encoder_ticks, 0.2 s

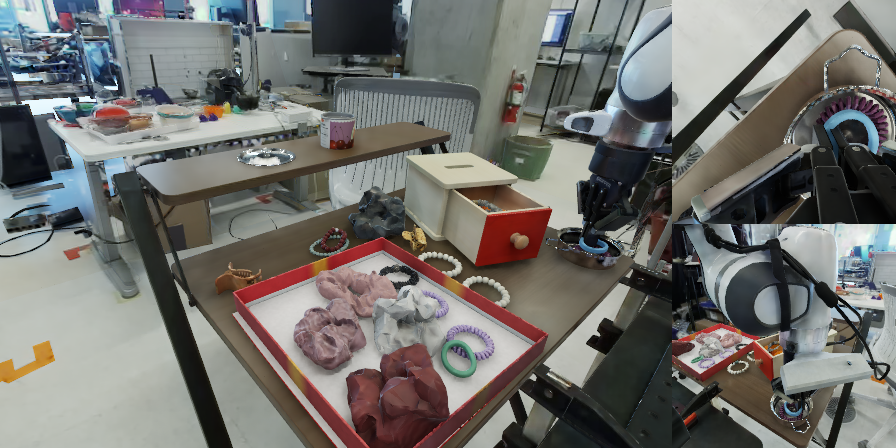R joints -39 38 6 -124 -11 162 -73, 469 -279 28, 1 0 -100, -77 64 -1, 6. Camera 278 428 336, 69 -55 -46, -61 -79 4
1608,2484,2118,643,1925,3895,1218,6

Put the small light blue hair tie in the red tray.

1599,2410,2136,611,1940,3845,1213,0
